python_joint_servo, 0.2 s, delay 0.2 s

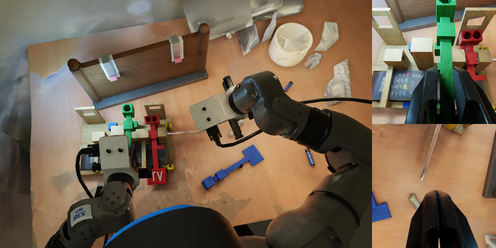R joints -44 -69 26 -27 1 46 75, 266 -167 122, 20 25 -95, 98 -1 20, 0. L joints -39 37 -31 -37 -94 52 77, 283 36 112, 75 -27 -60, -33 -94 0, 14. Camera 90 -14 687, 32 -14 -94, -40 -92 0
right.servo_j([-0.764, -1.202, 0.454, -0.478, 0.022, 0.798, 1.304])
right.gripper.move(0.000)
left.servo_j([-0.680, 0.654, -0.539, -0.653, -1.641, 0.901, 1.340])
left.gripper.move(0.014)

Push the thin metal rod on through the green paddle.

right.servo_j([-0.679, -1.121, 0.445, -0.346, 0.073, 0.912, 1.265])
left.servo_j([-0.680, 0.654, -0.543, -0.652, -1.640, 0.899, 1.340])
left.gripper.move(0.000)
